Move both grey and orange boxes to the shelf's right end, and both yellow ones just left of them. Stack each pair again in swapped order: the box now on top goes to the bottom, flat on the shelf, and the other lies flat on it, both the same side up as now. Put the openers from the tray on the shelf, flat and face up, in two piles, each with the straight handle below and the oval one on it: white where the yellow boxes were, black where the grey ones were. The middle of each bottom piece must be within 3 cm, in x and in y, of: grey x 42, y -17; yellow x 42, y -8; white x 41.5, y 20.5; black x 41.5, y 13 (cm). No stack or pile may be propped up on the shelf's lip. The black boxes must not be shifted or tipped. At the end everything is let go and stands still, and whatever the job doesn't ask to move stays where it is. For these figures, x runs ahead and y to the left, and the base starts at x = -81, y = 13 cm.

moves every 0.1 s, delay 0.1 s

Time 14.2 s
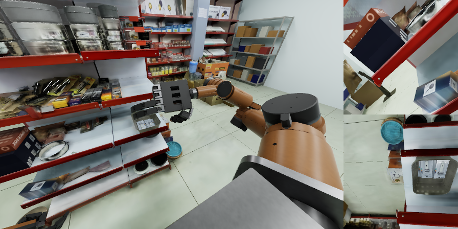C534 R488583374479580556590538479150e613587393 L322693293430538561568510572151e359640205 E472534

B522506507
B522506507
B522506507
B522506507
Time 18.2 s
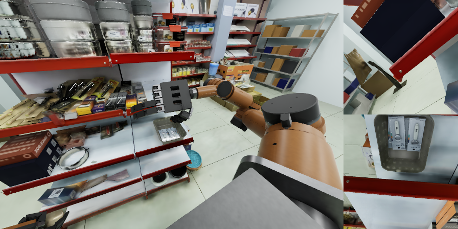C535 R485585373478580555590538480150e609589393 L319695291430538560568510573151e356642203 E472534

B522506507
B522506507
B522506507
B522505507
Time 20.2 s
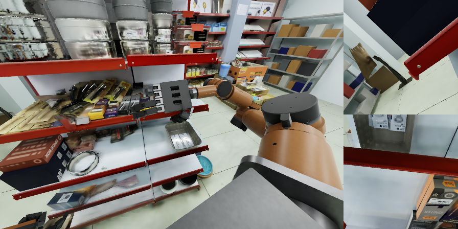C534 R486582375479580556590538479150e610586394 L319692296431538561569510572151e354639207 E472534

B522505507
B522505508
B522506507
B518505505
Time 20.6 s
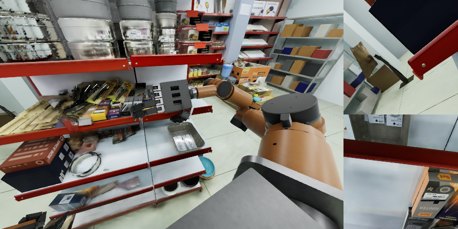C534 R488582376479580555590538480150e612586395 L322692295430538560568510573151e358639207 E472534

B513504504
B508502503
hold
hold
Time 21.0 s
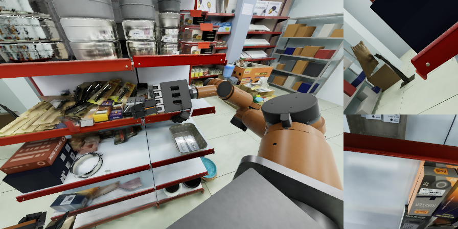C534 R485581375479580556590538478150e609585394 L318691297431538561569510572151e353638208 E472534

hold
hold
hold
R501501507499500500460
R501501513498500500460
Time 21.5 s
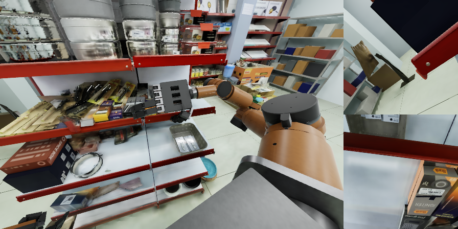C534 R485581375479580556590538478150e609585394 L318691297431538561569510572151e353638208 E472534

R501503526497501498472
R502505539496501498474
R503505551494502498500e493515496
R504507560493503497500
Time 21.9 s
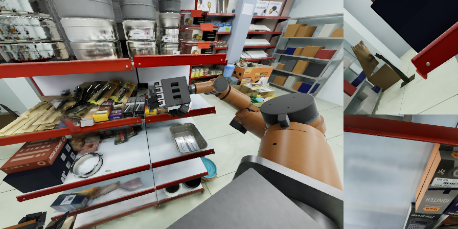C534 R486582390482583553591535476084e609590392 L318691297431538561569510572151e353638208 E472534

R504505562493503497500
R503505562493502497500
R502504554494502498500
R502504545495502498500
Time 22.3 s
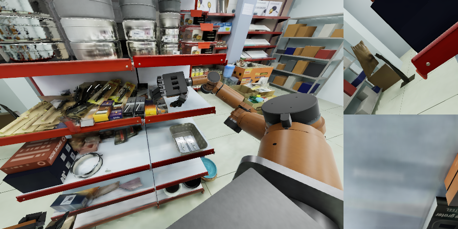C534 R488585416488588545591528470084e603590393 L318691297431538561569510572151e353638208 E472534

R502502530497501499500
R501501518
R500501508
hold
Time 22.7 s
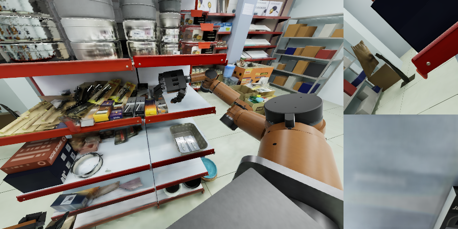C534 R491586426489590542591526469084e601588394 L322692292430538560568510573151e358639204 E472534

hold
hold
R500503500499501498500
R499505500
R499505501501500498500
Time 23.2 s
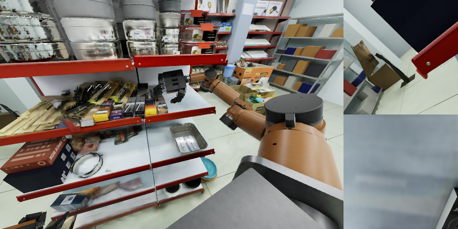C534 R491587426490591541592524468084e600588395 L322692292430538560568510573151e358639204 E472534

R500506501501500497500
R500506501
R500507500
R506505502
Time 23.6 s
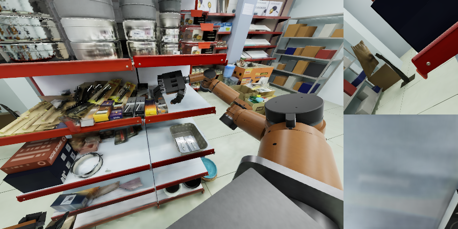C534 R491589427493590542592522468084e600587395 L322692292430538560568510573151e358639204 E472534

R512502504
R516501506
R518501507
R517501507
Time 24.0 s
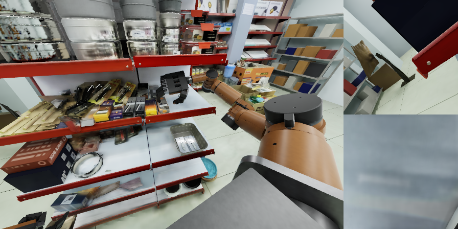C534 R496590428493590542592522468084e603588394 L322692292430538560568510573151e358639204 E472534

R515500506
R508500503
R502501501
hold
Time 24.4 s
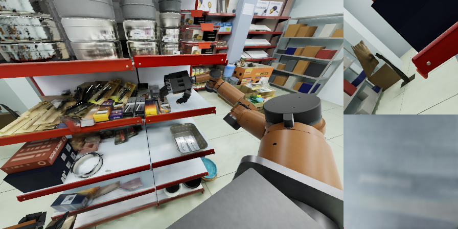C534 R501590430493590542592522468084e606588394 L322692292430538560568510573151e358639204 E472534

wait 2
R500499500499500502500
R500497500499500504500
R496497499500499503500
R492497498
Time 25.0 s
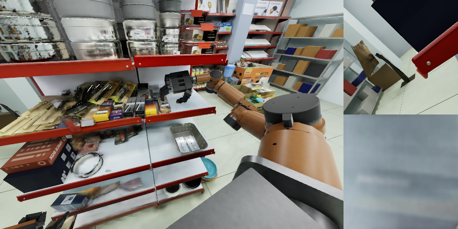C534 R500589430490590541591525468084e606589394 L322692292430538560568510573151e358639204 E472534

R483495496502499501500
R477493495503499501500
R481494495
R487496496501499500500
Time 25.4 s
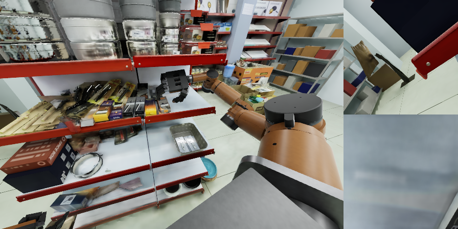C534 R493587428488589544592527470084e602588394 L322692292430538560568510573151e358639204 E472534

R494499498
hold
hold
hold
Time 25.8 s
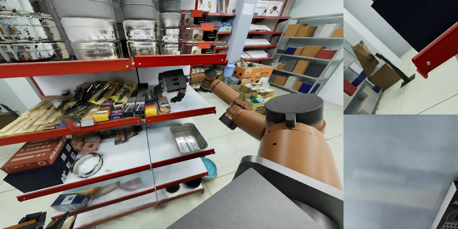C534 R491586428488589544592527471084e599588395 L322692292430538560568510573151e358639204 E472534

R499504500500500499500
R499507499500500497500
R499510499501500496500
R499511500501500497500
R499510500500500497500
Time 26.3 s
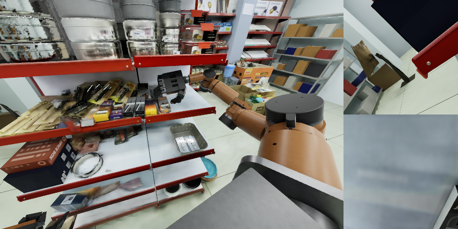C534 R491589428491589545593524471084e599587395 L322692292430538560568510573151e358639204 E472534

R500509500
R500504500
hold
R500500500500500499482
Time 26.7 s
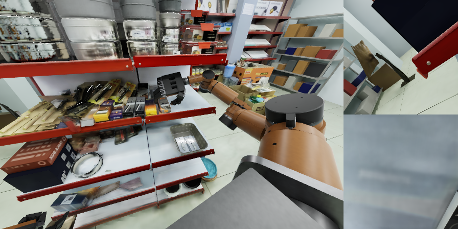C534 R491592428493589545593521471084e599588395 L322692292430538560568510573151e358639204 E472534

R500501500500500499482
hold
hold
hold
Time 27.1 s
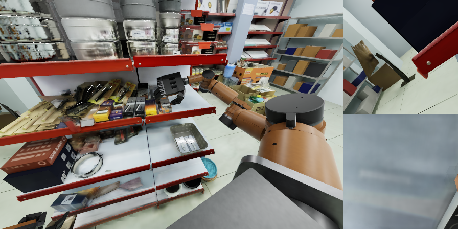C534 R490592428494589545593521471067e598587395 L322692292430538560568510573151e358639204 E472534

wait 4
R500495500500500502500
R500490500500500504500
R501488500500500504500
R501488500500500504500
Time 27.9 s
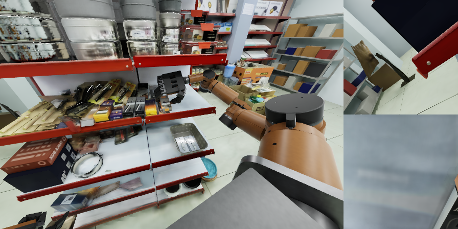C534 R490589427491589545593524471067e599588395 L322692292430538560568510573151e358639204 E472534

R500494500
hold
hold
hold
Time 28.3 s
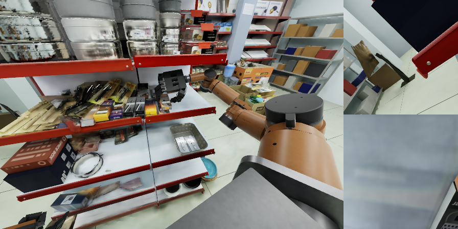C534 R491587428488589545592527471067e600588395 L322692292430538560568510573151e358639204 E472534

R507501502
R514502505
R530504510
R544506514499500499500
R556508519499501498500
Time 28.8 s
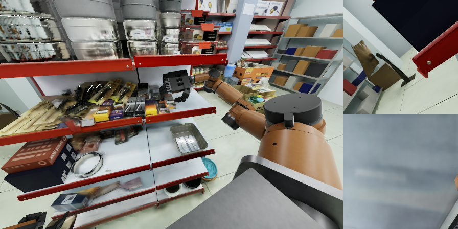C534 R497587430488589545592527472067e604588394 L322692292430538560568510573151e358639204 E472534

R564509522500501498500
R567510523500500498500
R567509523
R566508522500501498500
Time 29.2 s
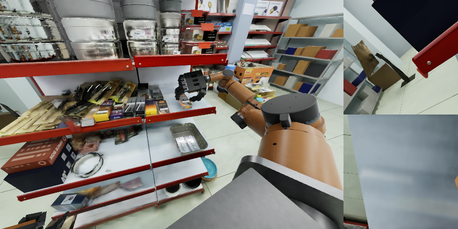C534 R524591438491589545593524472067e618587392 L322692292430538560568510573151e358639204 E472534

R566509522
R556508519500500498500
R545506515
R528505510
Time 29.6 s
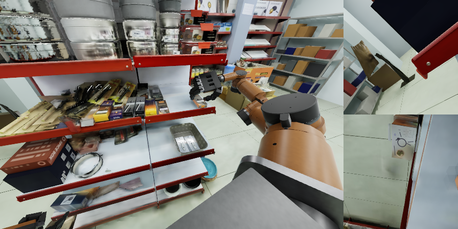C534 R553595448493589545594521472067e627582391 L322692292430538560568510573151e358639204 E472534

R514506505
R506508502
R502510501
R500506500
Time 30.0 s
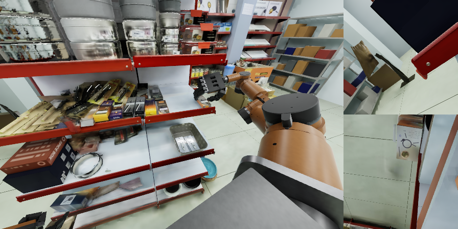C534 R559598450493589545594521472067e627580391 L322692292430538560568510573151e358639204 E472534

hold
R500501500500500500517
R500501500500500500517
R500500500500500500505
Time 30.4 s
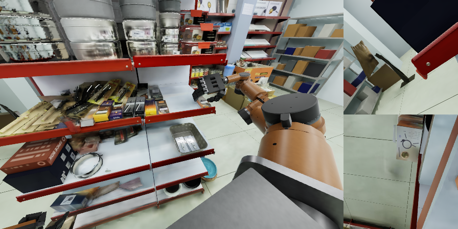C534 R559599450493589545594521472078e627581391 L322692292430538560568510573151e358639204 E472534

hold
hold
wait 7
R500494500
R500488500
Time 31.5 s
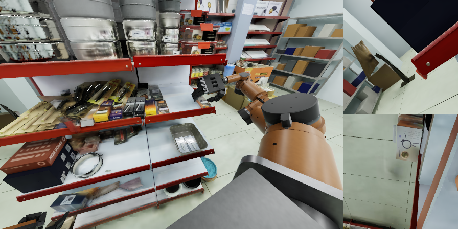C534 R559598450493589545594521472083e627580391 L322692292430538560568510573151e358639204 E472534

R500485500
R500485500
R493491498
R486497496
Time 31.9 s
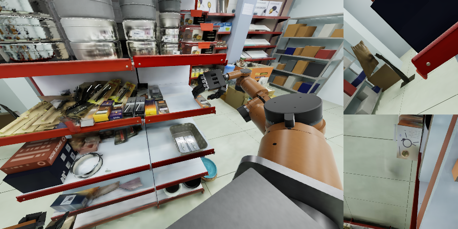C534 R558593449493589545594521472083e626578392 L322692292430538560568510573151e358639204 E472534

R471499490499500501500
R458498485
R446498480500500501500e496512498
R438497477e490511500
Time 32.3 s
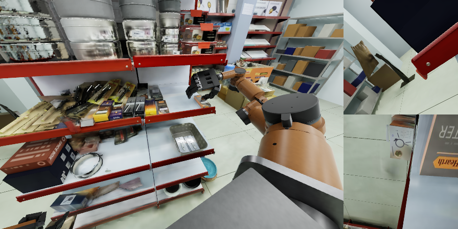C534 R547591446493590544593522471083e625581392 L322692292430538560568510573151e358639204 E472534

R436498475499500501500
R435496475
R435496475499500501500
R434496476
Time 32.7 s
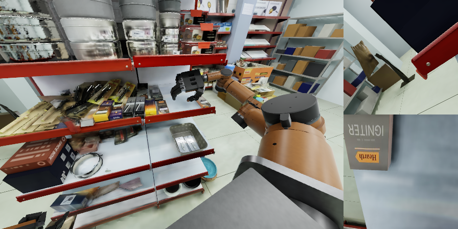C534 R516589435492590543592523469083e616586393 L322692292430538560568510573151e358639204 E472534

R434496476500500502500
R435495476
R443496478500499501500
R451496481499500501500
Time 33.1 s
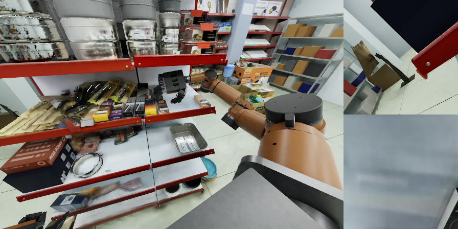C534 R491588426491590542592524468083e602587395 L322692292430538560568510573151e358639204 E472534

R467498487
R480499492
R491499497
R498500499
